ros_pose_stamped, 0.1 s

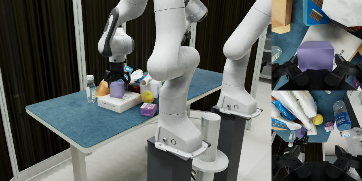R 363 -136 294, -3 74 -67, -100 -5 0, 85. L 476 154 89, -1 0 -100, -76 -64 1, 85. Camera -605 1005 564, 69 -64 -34, -68 -74 0
right_pose: {position: {x: 0.3633, y: -0.1364, z: 0.2940}, orientation: {x: -0.663, y: 0.629, z: 0.293, w: 0.281}}
right_gripper: {position: 0.0849}
left_pose: {position: {x: 0.4761, y: 0.1544, z: 0.0890}, orientation: {x: 0.907, y: -0.422, z: -0.002, w: 0.003}}
left_gripper: {position: 0.0849}

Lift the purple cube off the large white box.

right_pose: {position: {x: 0.3629, y: -0.1364, z: 0.2939}, orientation: {x: -0.662, y: 0.629, z: 0.294, w: 0.282}}
left_pose: {position: {x: 0.4776, y: 0.1572, z: 0.0770}, orientation: {x: 0.908, y: -0.418, z: -0.002, w: 0.003}}
